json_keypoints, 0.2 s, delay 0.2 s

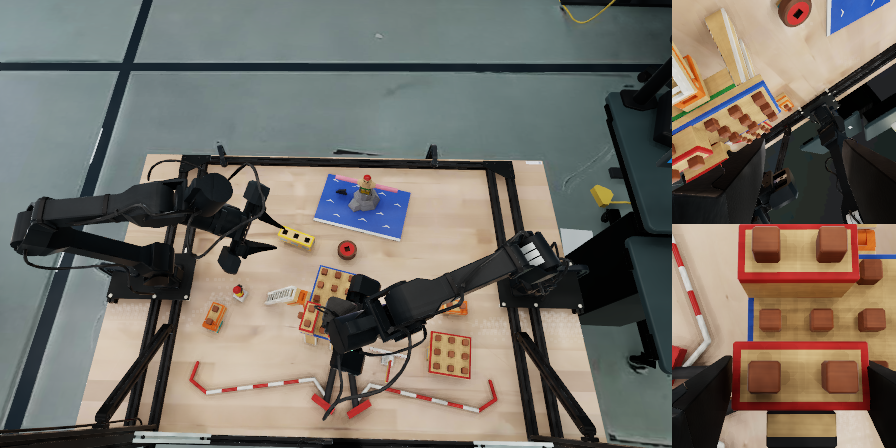R -141 11 174, 12 47 -87, 97 -23 0, 63. L 24 152 255, 0 -78 -63, 81 -37 46, 42. Camera -307 13 1034, 42 1 -91, 2 -100 0
{"right": {"points": [-155.5, -45.5, 279.2, -181.9, 21.1, 174.4, -101.0, 1.6, 174.6]}, "left": {"points": [23.5, 245.6, 330.2, 48.8, 140.7, 269.3, -1.1, 163.5, 240.7]}}

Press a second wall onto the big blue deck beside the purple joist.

{"right": {"points": [-155.6, -46.2, 270.8, -162.0, 15.5, 165.9, -121.1, 5.9, 166.2]}, "left": {"points": [23.4, 245.5, 330.2, 49.1, 140.5, 269.5, -1.4, 163.6, 240.5]}}
